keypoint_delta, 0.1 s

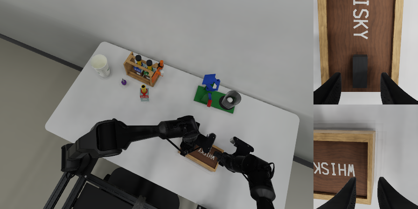R 279 769 26, -10 99 11, 86 14 -49, 23. L 151 772 98, 21 97 -12, -49 0 -87, 40. Camera 869, 0 94 34, 100 0 0

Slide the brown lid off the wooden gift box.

R500508500496499503504500499 L502505500502501504497501496
